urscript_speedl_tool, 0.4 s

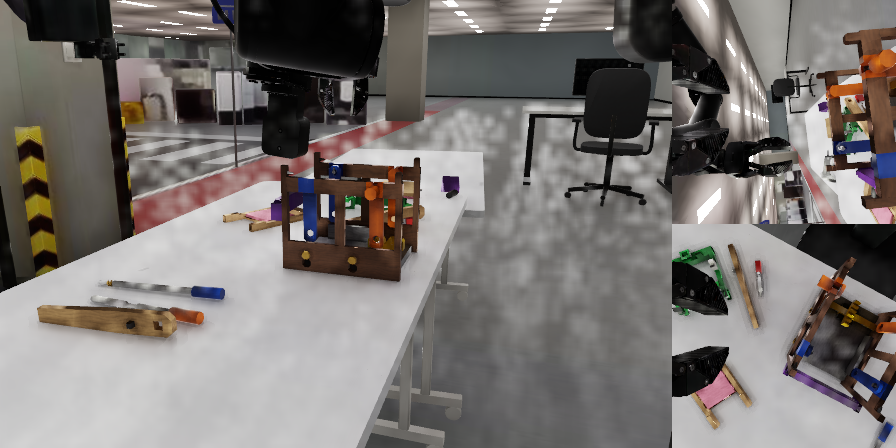R 13 75 1114, -2 99 -11, -99 -3 -15, 34. L 23 -6 828, 37 13 92, -92 -10 38, 37. Camera 318, 0 27 96, 100 0 0

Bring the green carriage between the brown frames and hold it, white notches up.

speedl(in_tool([-0.104, -0.073, 0.077, 0.00, 0.06, -0.29]), a=5) # right
rq_move(164) # right
speedl(in_tool([0.000, 0.000, 0.000, 0.00, 0.00, 0.00]), a=5) # left
rq_move(156) # left
